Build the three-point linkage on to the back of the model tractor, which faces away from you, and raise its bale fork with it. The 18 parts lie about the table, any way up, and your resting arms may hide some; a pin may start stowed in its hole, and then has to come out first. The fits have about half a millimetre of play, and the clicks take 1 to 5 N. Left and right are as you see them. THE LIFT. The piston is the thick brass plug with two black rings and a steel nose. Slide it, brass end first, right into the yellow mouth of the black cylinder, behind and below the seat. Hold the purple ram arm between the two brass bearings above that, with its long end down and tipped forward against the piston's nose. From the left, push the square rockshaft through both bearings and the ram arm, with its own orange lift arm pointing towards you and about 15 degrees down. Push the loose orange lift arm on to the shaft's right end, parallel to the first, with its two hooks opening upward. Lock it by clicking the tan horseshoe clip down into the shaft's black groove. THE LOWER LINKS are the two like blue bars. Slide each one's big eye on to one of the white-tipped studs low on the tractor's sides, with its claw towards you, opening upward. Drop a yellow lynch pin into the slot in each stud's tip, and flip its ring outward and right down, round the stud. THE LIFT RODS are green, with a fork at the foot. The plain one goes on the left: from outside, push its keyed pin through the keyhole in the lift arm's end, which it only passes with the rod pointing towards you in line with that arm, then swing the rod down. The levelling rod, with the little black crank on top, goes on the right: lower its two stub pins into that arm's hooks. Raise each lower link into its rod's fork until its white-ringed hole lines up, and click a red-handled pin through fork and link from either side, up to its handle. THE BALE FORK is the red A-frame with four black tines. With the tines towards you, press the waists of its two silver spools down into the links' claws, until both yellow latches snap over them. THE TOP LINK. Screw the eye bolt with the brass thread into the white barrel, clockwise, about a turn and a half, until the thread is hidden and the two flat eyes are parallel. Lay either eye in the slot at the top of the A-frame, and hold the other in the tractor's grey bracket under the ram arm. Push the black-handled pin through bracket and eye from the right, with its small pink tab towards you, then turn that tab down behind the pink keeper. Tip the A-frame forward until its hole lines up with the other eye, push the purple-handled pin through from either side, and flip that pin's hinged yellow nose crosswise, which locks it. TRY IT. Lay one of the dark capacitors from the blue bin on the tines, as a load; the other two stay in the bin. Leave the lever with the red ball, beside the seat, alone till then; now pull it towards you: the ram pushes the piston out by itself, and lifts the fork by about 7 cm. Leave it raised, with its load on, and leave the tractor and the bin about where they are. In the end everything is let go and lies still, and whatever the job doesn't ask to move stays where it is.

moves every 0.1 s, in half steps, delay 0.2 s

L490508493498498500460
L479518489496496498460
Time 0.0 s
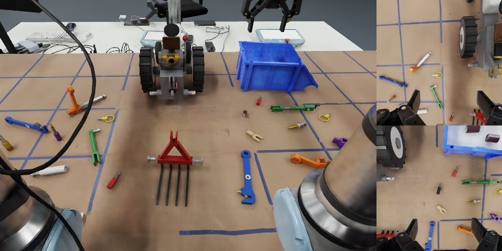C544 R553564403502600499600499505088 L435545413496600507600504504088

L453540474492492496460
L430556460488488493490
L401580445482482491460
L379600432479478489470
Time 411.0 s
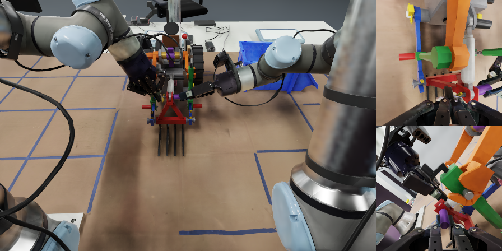C544 R493603382404519478497570571015 L477607383538592510593462501000

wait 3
L494498498
L488498497
L478486497
L468472496
L466464494
L464458494
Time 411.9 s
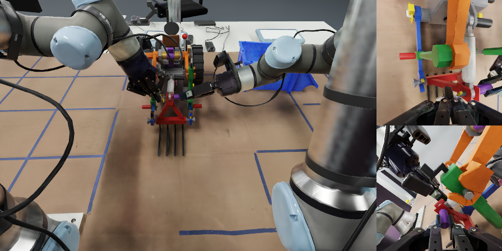C544 R493603382404519478497570571015 L476607383537592510593462500000

L474466497
L482474499
L488484499
L494490502
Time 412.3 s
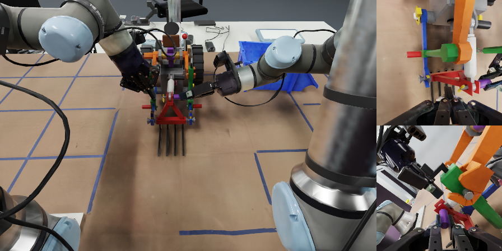C544 R493603382404519478497570571015 L472603382537592509593462500000

L496494502
L498494502
L498496502
hold
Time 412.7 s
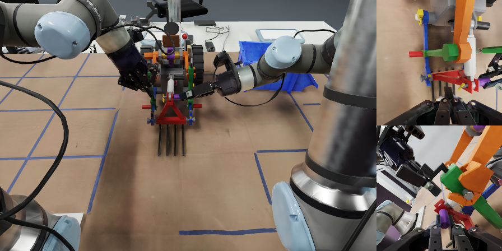C544 R493603382404519478497570571015 L471602382537592509593462500000

hold
hold
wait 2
R500500500500498500514
R500500500500498500512
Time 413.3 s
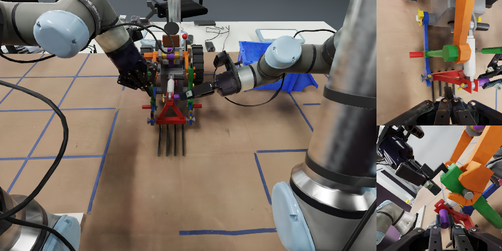C544 R493603382404519478497570571015 L471601382537592510593462500000

R500500500500498500512
R500500500500498500512
R500502498500500500512
hold
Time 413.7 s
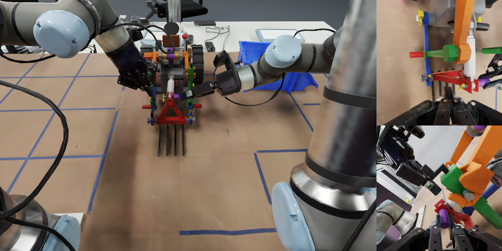C544 R493603382404519477497570571022 L471601382537592510593462500000

hold
hold
hold
hold
